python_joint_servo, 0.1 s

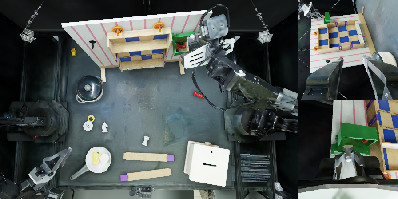R joints -23 -16 16 -47 55 64, 263 -150 325, 77 29 -56, -35 94 1, 14. L joints -86 -3 50 57 106 -53, -104 286 198, 62 -77 -13, -6 12 -99, 30. Camera 15 -2 855, 11 -1 -99, 0 -100 1
right.servo_j([-0.401, -0.275, 0.282, -0.820, 0.956, 1.118])
right.gripper.move(0.014)
left.servo_j([-1.501, -0.049, 0.875, 1.002, 1.853, -0.926])
left.gripper.move(0.030)

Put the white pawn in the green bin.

right.servo_j([-0.395, -0.278, 0.306, -0.821, 0.950, 1.117])
right.gripper.move(0.000)
